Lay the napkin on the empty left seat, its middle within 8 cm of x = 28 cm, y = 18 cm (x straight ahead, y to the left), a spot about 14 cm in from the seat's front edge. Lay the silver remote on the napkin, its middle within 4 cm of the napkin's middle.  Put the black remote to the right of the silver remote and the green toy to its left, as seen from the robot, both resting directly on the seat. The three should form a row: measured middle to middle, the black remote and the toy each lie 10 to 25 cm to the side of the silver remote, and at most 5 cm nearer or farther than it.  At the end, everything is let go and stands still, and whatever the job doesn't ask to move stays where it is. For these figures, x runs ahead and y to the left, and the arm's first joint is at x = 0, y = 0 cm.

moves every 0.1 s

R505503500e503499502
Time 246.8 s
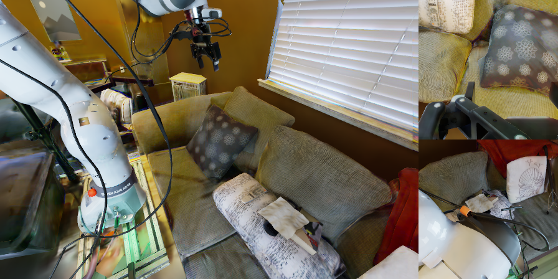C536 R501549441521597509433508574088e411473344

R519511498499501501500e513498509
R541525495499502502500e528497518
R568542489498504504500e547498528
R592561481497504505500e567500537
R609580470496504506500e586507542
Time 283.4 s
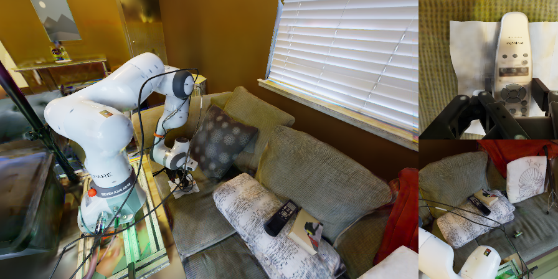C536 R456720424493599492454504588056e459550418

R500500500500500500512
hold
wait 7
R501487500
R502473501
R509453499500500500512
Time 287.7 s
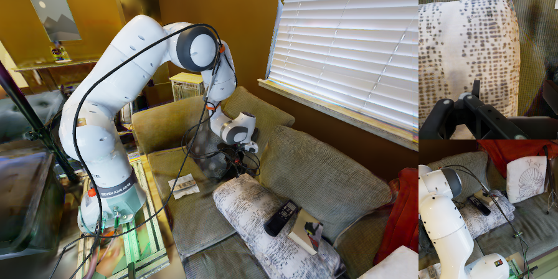C536 R535675406485598489445501583076e485516381

R588495449502493505500e533527463
R585490437502492506500e530528461
R589483419502491507500e530529454
R588477404502492506500e529529448
R576477401503494506500e525528448
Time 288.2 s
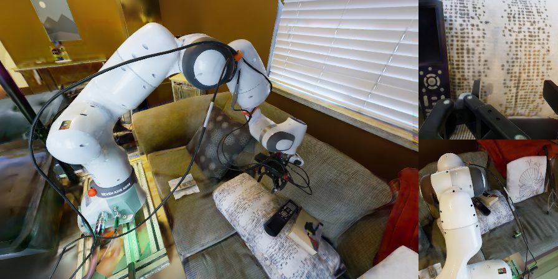C536 R568664372478597487439497579076e495521363

R558482413503495505500e520527455
R541489436503495504500e515525467
R526498465503495503500e511522481
R515506493503496502500e508519494
R508511510502496501500
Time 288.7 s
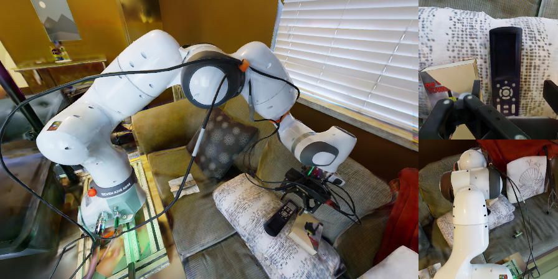C536 R580657346474596488438493578076e498525350

R505513517502496500500
R503512516502497500500
R503511515502497500500
R503510513502497500500
R502509511
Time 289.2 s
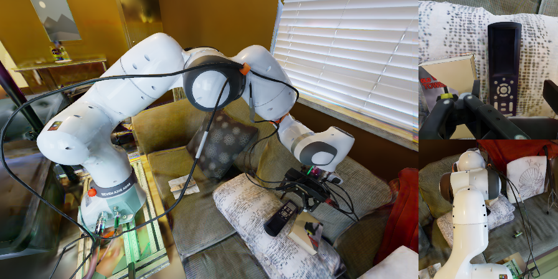C536 R581658348474596488436493577076e499527351

R502507508
R501504505
R501501502
hold
hold
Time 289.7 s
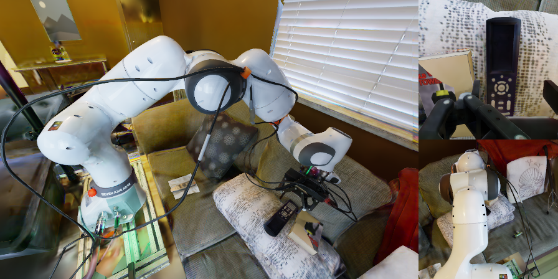C536 R581660350474596488435492576076e500528351

hold
hold
hold
hold
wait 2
R497512498501501500500
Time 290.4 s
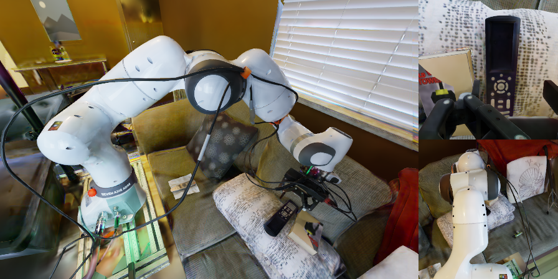C536 R581660350474596489436492576076e500529351

R494526497
R490540496502501501500
R488549496503501501500
R489549497503501501500
R493536499
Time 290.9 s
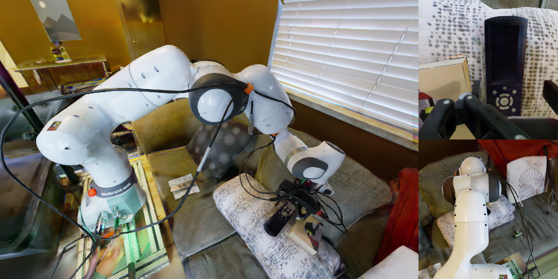C536 R578673348473596491437490577076e501535350

R496529501
R498523502
R499521503
R500520502
R500518502
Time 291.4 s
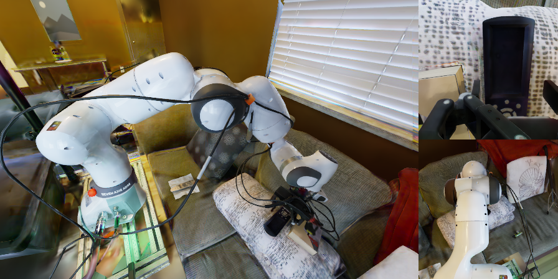C536 R575681348473596492437489577076e502539349

R501516502
R501514502
R501514502
R501514502
R501513501
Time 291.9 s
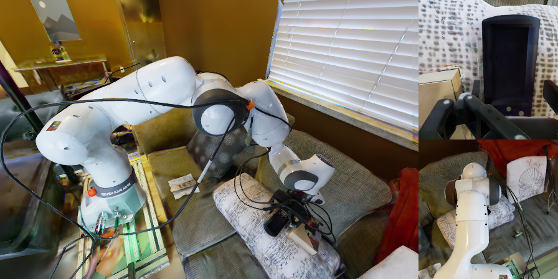C536 R574685347473596492437489577076e503542349

R502510501
R502507502
R503505502
R503504502
R503504502
R502504502
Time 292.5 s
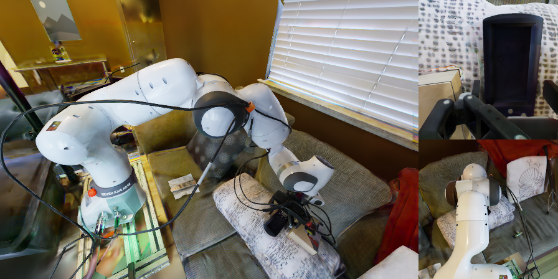C536 R574686347473596492437489577076e503543349

R502504502
R501503501
R501502501
hold
hold
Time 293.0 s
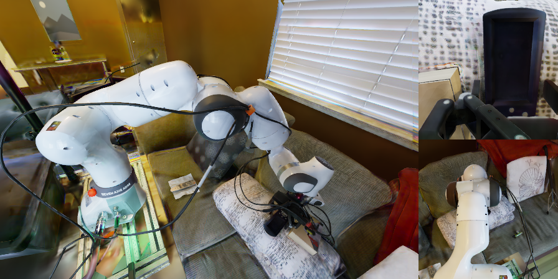C536 R575687348474596493437489577076e503544349

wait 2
R498499499
R498499499
R498499499
R498499499
R498499499
R498499499500500501460
R499499499500500501460
R498499500500500501460
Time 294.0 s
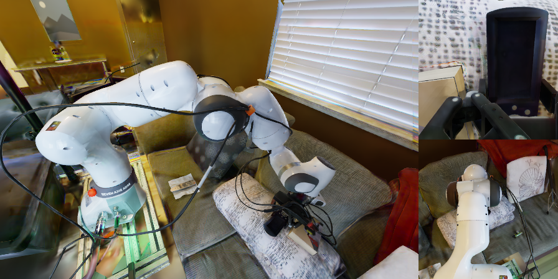C536 R576687348474596493437489577064e503544349

R496501501500500501460
R495502502500499501460
R495502502500499501460
R496502502500500501460
R496502501
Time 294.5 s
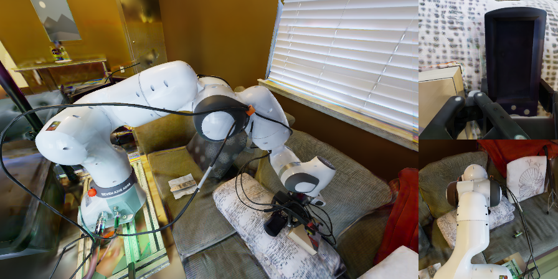C536 R575687348473596493437488577060e503544349

R497502500
R498501500
hold
R496486499
R493470498
R481452501
R471436504
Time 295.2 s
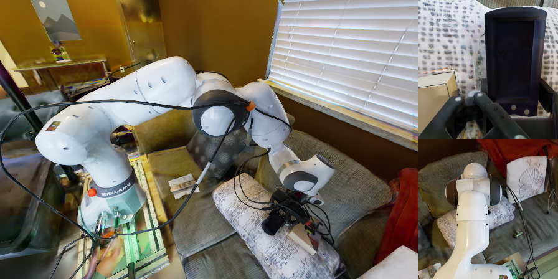C536 R573685348472596493437487577059e503541349

R463440509499502498490
R458450513498502497490
R454462515498504496490
R465474511498504496490
R467480511498504495490
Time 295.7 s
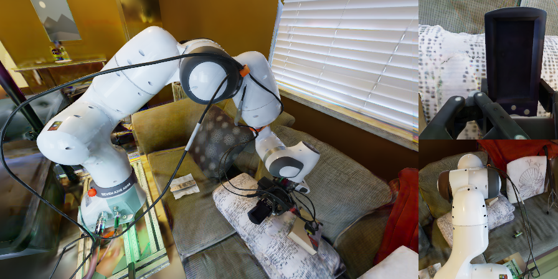C536 R556673354470595493438486577059e497522351

R468483511498504495490
R465484514498505494490
R475483511499504494490
R474482512499505494490
R473481513499505494490
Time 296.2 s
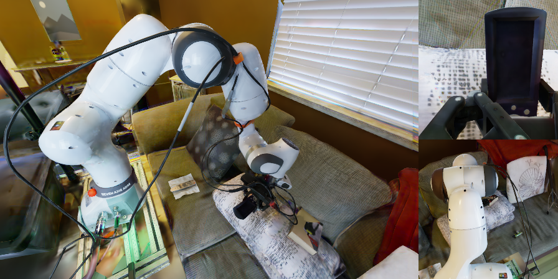C536 R542673359471595493439487578059e493515354

R469482514498505494490
R478482511498505495490
R477483513499505495490
R476483514499505494490
R471484516499506494490
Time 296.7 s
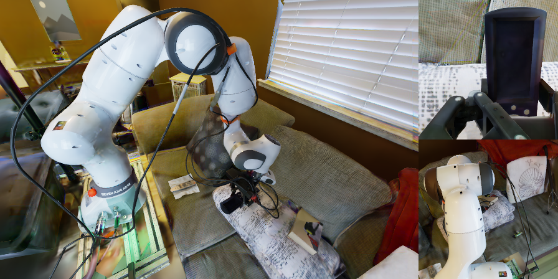C536 R530673364471595492441489580059e490510357

R479484512499505494490
R478484514499505494490
R477484515499506494490
R472485517499506494490
R481485514500506494490
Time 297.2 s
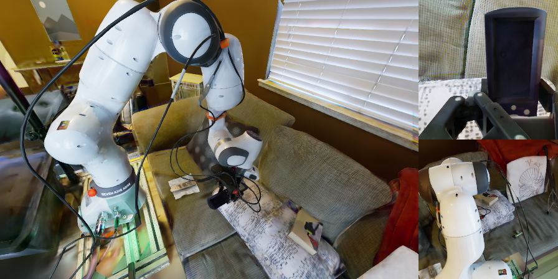C536 R516673369472595491442490581059e486506361

R480485515500506494490
R478485516500506494490
R473485519500506494490
R482486516500506494490
R480486517500506494490
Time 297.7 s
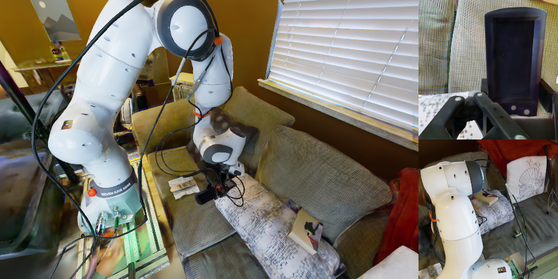C536 R502673374472596491444492582059e483503365

R479486517500506494490
R474487519500507494490
R483487516500506495490
R482488517500506494490
R481490518500506494490
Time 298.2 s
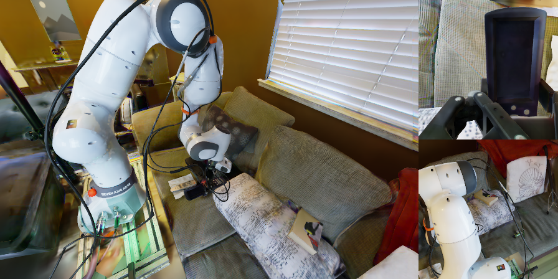C536 R488673380473596491446493584059e480502370

R475492521500506494490
R483492517500506494490
R483498518500506494490
R483504518500506494490
R479511520500506495490
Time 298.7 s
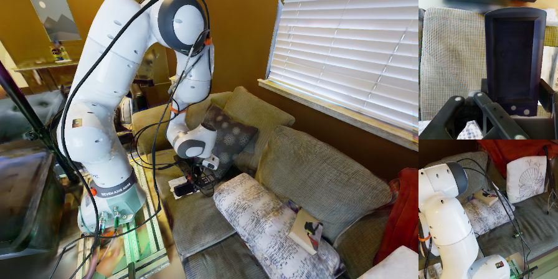C536 R475674385474596490448495585059e477502376

R487511516500506495490
R490520515500506495490
R493529514501506495490
R492536515501505495490
R497531514501505496490
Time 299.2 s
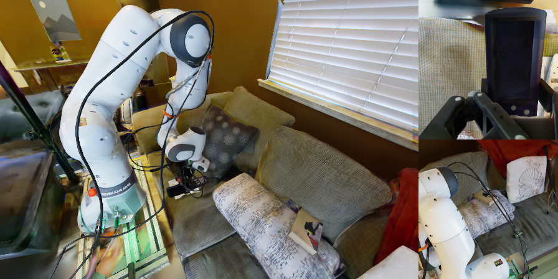C536 R465681388475596490450496586059e479510384

R502537513500505496490
R507542513500505496490
R509549513501505495490
R511540512501504495490
R512544510501504495490
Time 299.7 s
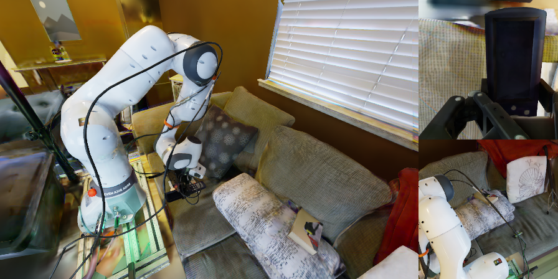C536 R461694390475596491450496587059e484525390

R514546509500504496490
R516549509500504495490
R517542508500504495490
R517539506500503495490
R518535505500503495490
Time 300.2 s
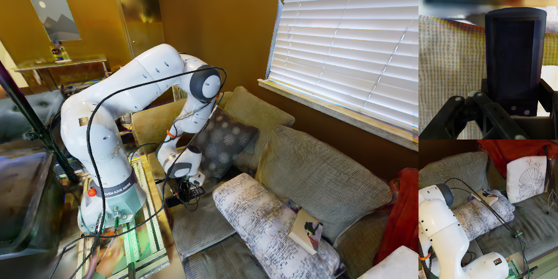C536 R459708391474596491452495587059e487539393

R519531505500503494490
R520527504500502494490
R520523503500502494490
R520520503500502494490
R520517503500502495490
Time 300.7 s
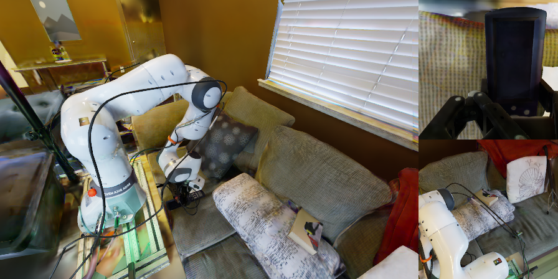C536 R458715391474596492452495588059e487547394

R520516502500502495490
R520515502500501495490
R520514502500501495490
R520512501500501495490
R520509501500501495490
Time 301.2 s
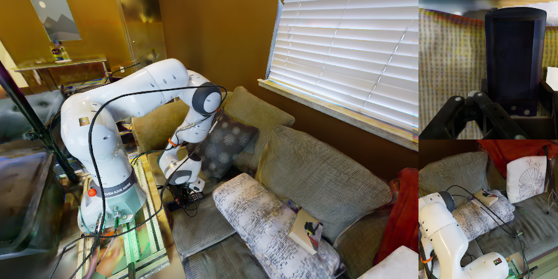C536 R458719392474596492453495588059e487551394

R520506501500501495490
R521504501500501494490
R521504501500501494490
R517503501499501496490
R510502501
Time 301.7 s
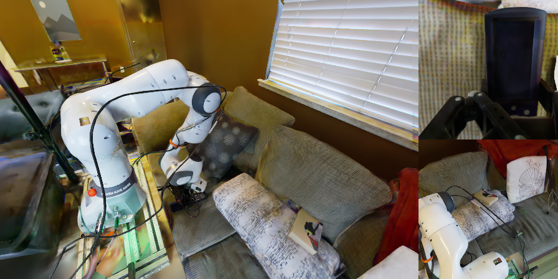C536 R463720392478597492453496588059e487552394

R504501501
hold
hold
hold
hold
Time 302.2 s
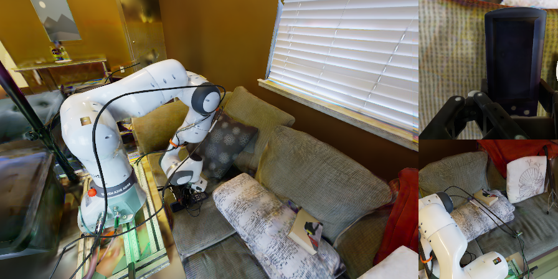C536 R463720392478597491453497588059e486552395

hold
hold
hold
R499499500500500500517
R500499500500500500517
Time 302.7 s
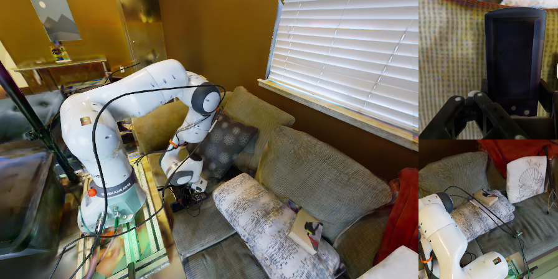C536 R464720392478597491453498588062e486552395

R499499500500500500517
R499499500500500500511
hold
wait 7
R504484500
R508469501
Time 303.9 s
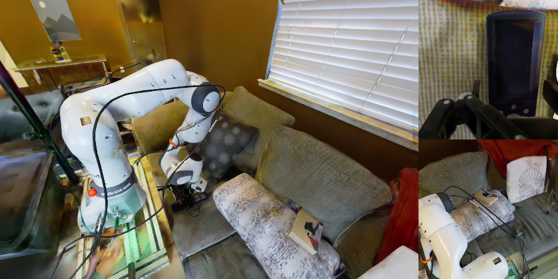C536 R463720392478597491453498588076e486552395

R516448501
R521430500
R530424488499505500474
R536423477498509500474
R537440466498512500477
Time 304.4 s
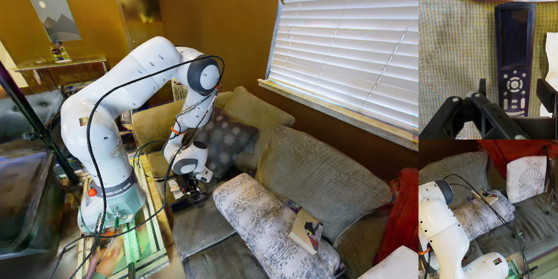C536 R472703392481598491456499590063e485532392

R534456461498513500487
R531471459499514500500
R521483470499510500500
R521489471499509500500
R524493470499510500500
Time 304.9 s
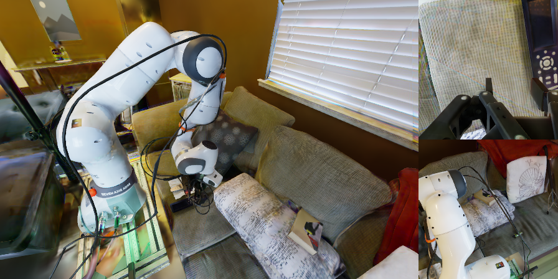C536 R483692379481598492471503596050e488521380

R528493466499511499500
R524494473500509500500
R527495472500510499500
R530495471500511499500
R534496466499512499500
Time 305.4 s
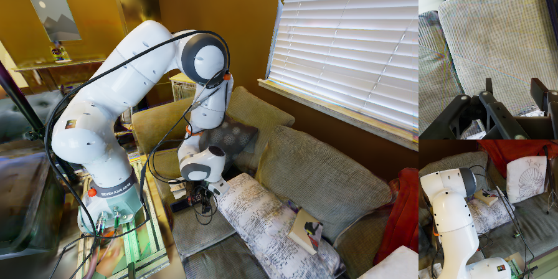C536 R492691366482598492487506599050e491519371

R528496473500509499500
R528497472500510499500
R528497469500510499500
R531498464500512499500
R526498471500509499500
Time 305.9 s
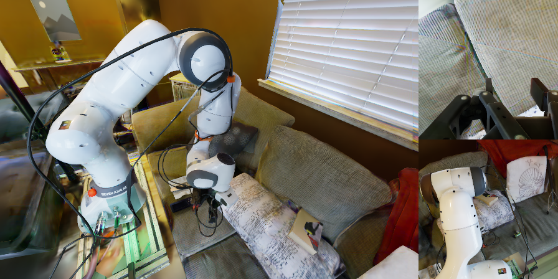C536 R500690354484598492501508600050e494519363

R526498469501510499500
R526499467501511499500
R529499462501512498500
R524499469501510499500
R524500467501510499500
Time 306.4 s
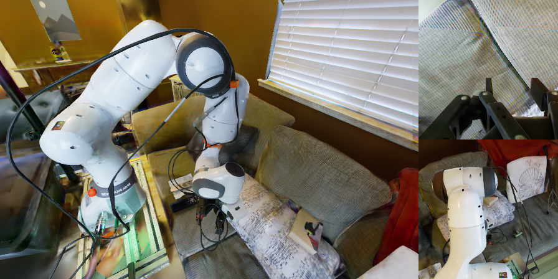C536 R508690342486599493516509598050e495519353

R524501465501511498500
R527502460501512498500
R521503467502509498500
R521505465502510498500
R521506462502510498500
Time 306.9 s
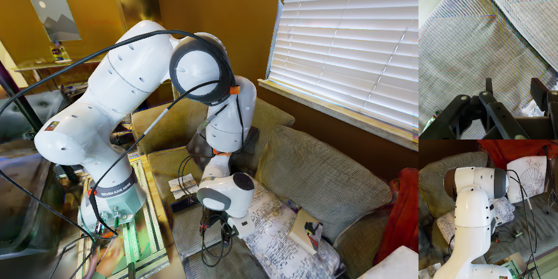C536 R515689330488599495531508595050e496519344

R523508459502512498500
R519508467502509498500
R519510465503509498500
R519511463503510497500
R521512459503512497500
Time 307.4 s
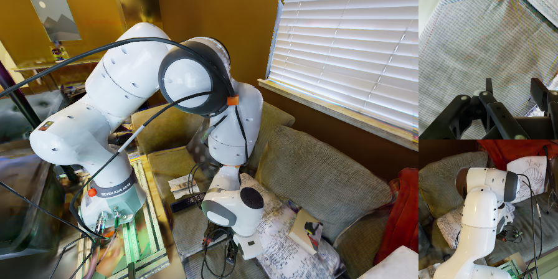C536 R520689318491600496544507590050e496520335

R518511467503509497500
R518512466504509497500
R519512465504510496500
R521513459504511496500
R517512467504508497500
